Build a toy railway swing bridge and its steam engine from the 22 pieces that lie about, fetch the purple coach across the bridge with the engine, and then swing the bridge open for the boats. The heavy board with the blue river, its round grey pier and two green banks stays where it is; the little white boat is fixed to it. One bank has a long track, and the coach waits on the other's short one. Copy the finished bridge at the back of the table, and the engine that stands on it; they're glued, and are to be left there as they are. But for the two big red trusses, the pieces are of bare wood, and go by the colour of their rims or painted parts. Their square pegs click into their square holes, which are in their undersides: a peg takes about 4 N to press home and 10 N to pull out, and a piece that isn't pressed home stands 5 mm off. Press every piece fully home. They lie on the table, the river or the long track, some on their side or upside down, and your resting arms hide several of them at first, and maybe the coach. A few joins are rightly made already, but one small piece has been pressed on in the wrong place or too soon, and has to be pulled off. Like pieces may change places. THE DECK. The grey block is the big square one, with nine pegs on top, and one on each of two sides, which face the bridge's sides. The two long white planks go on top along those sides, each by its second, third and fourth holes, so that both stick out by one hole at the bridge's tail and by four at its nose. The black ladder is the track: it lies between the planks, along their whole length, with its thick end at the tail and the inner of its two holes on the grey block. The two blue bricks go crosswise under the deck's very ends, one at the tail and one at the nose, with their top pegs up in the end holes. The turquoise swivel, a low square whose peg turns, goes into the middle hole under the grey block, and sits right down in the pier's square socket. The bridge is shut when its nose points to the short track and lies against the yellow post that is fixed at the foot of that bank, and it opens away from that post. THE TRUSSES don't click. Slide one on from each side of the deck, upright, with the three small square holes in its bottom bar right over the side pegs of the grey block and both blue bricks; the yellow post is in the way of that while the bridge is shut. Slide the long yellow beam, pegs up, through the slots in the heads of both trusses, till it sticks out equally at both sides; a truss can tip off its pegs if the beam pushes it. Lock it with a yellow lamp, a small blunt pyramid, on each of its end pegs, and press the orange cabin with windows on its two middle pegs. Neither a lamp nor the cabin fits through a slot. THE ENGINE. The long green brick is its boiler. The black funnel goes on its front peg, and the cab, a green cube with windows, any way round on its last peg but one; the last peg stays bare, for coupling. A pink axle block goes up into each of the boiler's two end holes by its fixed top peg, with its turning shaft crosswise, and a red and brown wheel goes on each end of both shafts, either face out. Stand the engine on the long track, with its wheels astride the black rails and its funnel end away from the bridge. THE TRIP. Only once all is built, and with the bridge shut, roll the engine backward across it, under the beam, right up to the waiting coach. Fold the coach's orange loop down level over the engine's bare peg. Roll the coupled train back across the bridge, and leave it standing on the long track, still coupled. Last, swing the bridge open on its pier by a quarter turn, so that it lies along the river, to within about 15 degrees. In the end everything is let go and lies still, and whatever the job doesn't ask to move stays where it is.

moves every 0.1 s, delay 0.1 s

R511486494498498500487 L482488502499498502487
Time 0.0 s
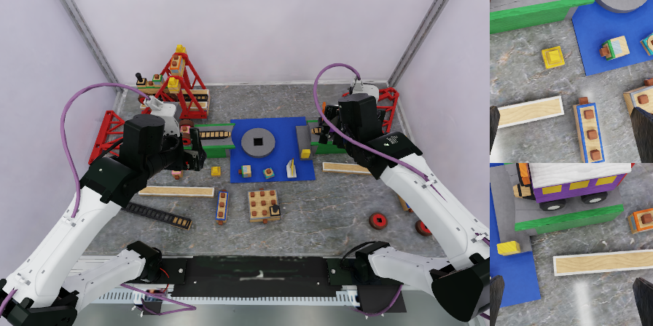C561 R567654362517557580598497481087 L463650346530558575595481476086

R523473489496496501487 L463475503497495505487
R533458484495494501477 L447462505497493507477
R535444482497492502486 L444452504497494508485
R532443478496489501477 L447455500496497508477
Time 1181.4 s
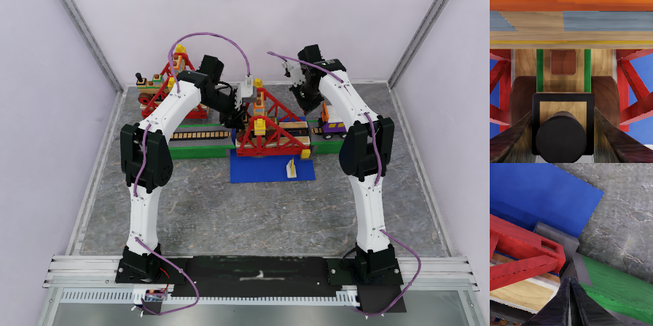C561 R551689408490591539588490546000 L499678389577564501501500400031

L462501501499500500490
L459501500
L456501500
L455501499
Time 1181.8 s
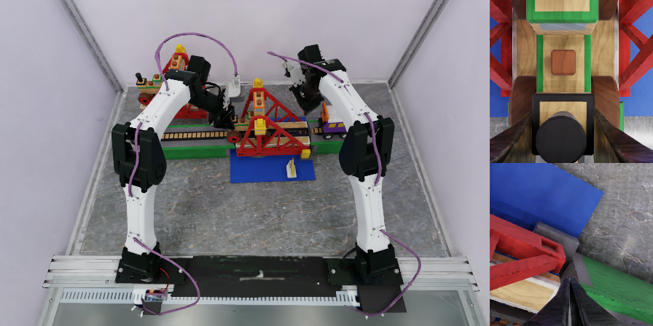C561 R551689408490591539588490546000 L490678390577564501501500400031

L455502498
L456501497
L455502497
L455502497
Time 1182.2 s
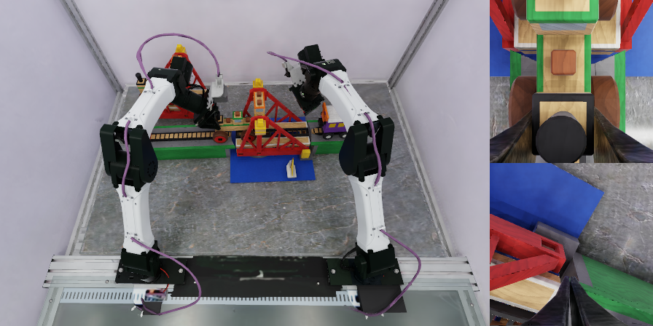C561 R551689408490591539588490546000 L478678390577564501501500400031

L457502497
L462502497
L469501497
L479501497
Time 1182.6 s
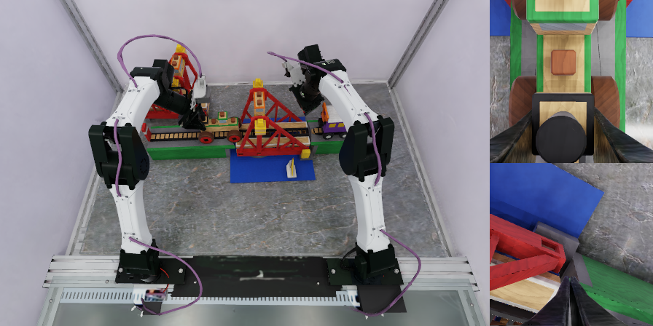C561 R551689408490591539588490546000 L467678390577564502502500400031

L484501498
L486501499
L485501499
L484501500
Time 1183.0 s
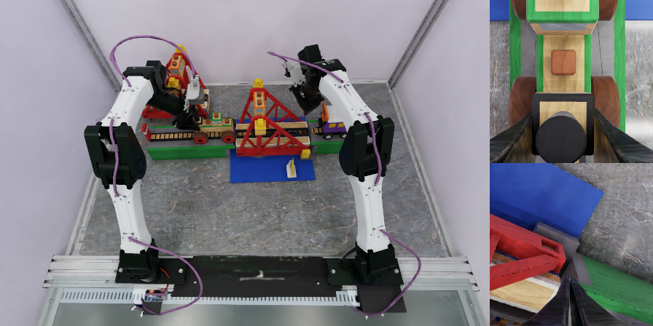C561 R551689408490591539588490546000 L463678389577564502501502400031

L485502500
L486502500
L486502500
L489502500
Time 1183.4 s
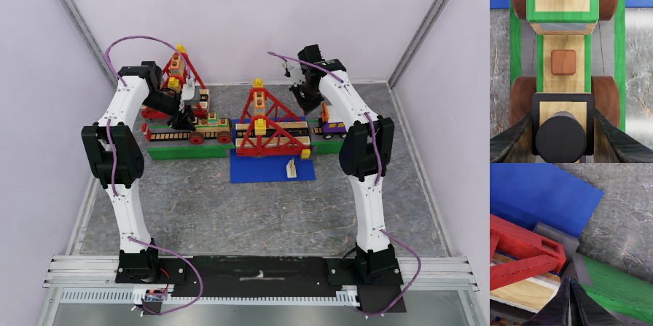C561 R551689408490591539588490546000 L459678389576564502500502400031

L492502500
L495502500
L496502500
L496502500
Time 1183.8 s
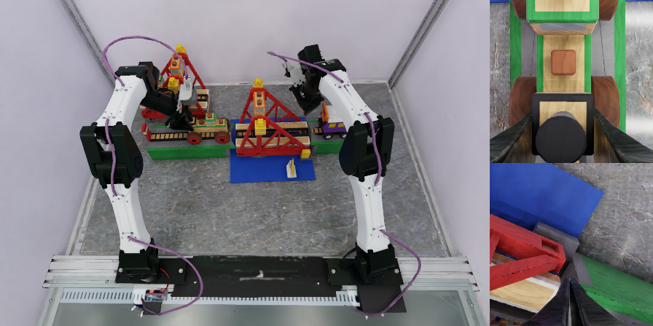C561 R551689408490591539588490546000 L458678389576564502500502400031

L496501500
L497501500
hold
hold
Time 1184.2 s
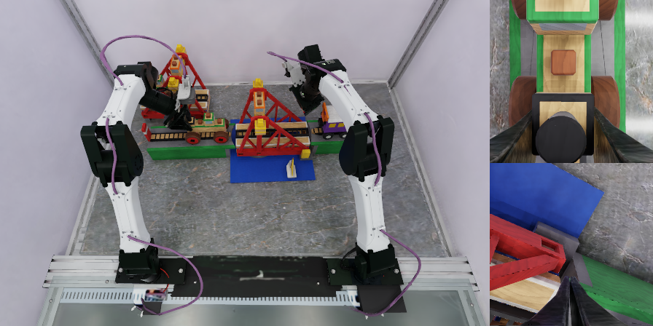C561 R551689408490591539588490546000 L456678389577564501500501400031

L503501499
L503501499
L503501499
L503501499
L503501499
L503501499
L502501499
L502501499
L502501499
L502501499
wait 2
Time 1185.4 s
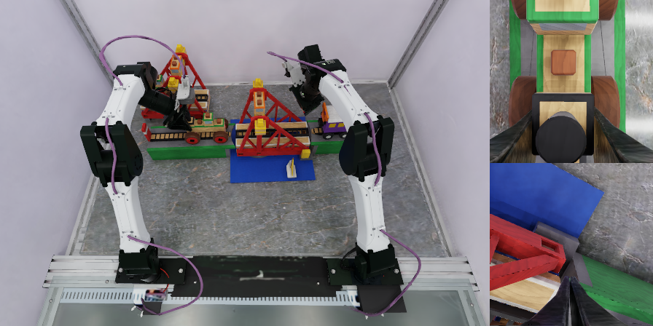C561 R551689408490591539588490546000 L456678389577564501501500400031

hold
hold
hold
hold
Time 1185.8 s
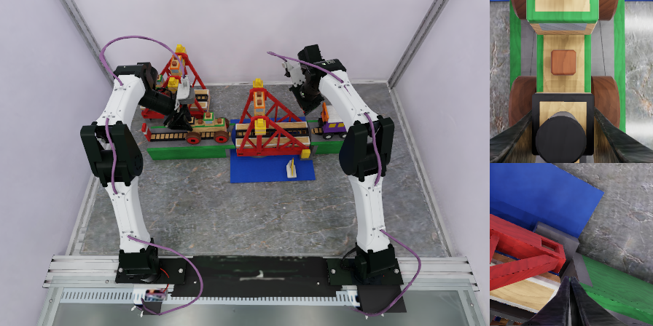C561 R551689408490591539588490546000 L457678389578563501501500400031

hold
L505501500
L512501500
L517501500
L521501500
L523501500500500504490
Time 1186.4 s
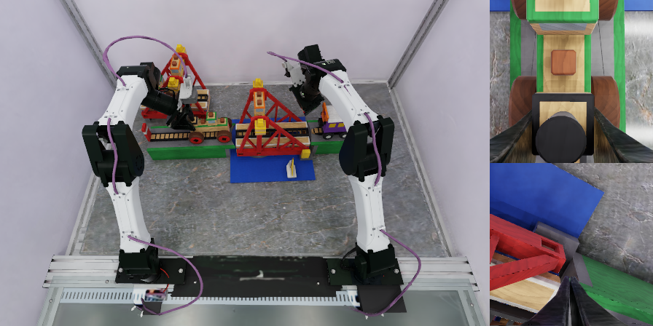C561 R551689408490591539588490546000 L460678389579561500500500400031

L521501500500499504490
L517501500500499504490
L513501500500498505490
L509501501500498505490
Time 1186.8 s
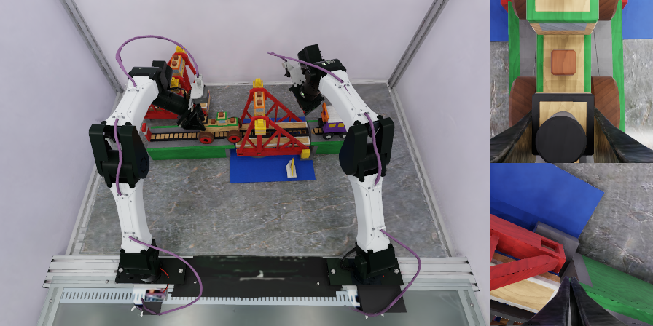C561 R551689408490591539588490546000 L468678389579561499499500400031

L507501501500498505490
L505501501500498505490
L504501501500498505490
L504501501500498505490
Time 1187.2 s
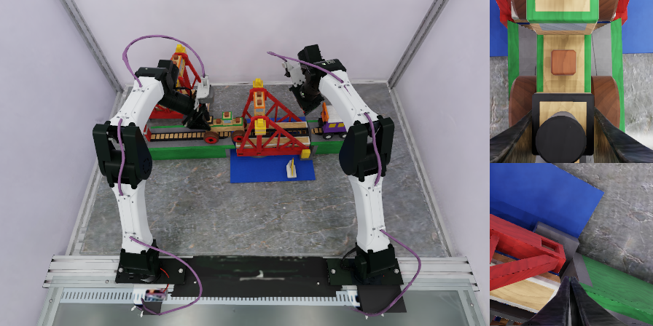C561 R551689408490591539588490546000 L472678389580561499499500400031

L504501501500498505490
L503501500500498505490
L500501500500497505490
L497501500500497505490
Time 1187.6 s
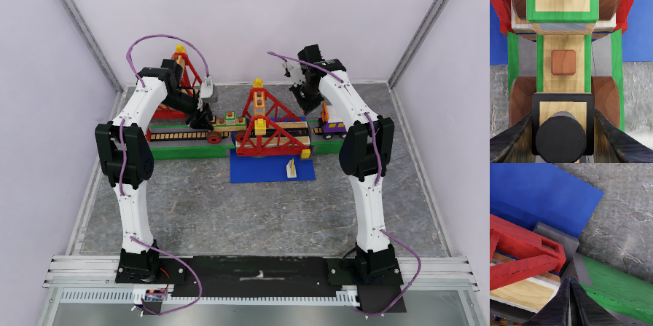C561 R551689408490591539588490546000 L475678389580560499499500400031

L495501500500498505490
L495501500500498505490
L495501500500498505490
L496501501500498505490
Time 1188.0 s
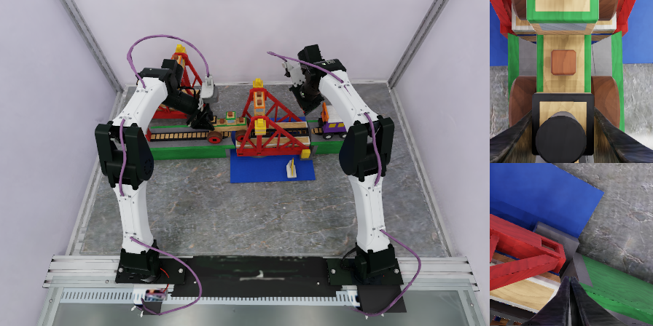C561 R551689408490591539588490546000 L475678389580561499499500400031

L496501500500498505490
L496501500500498505490
L503501500500499505490
L509500500500499504490
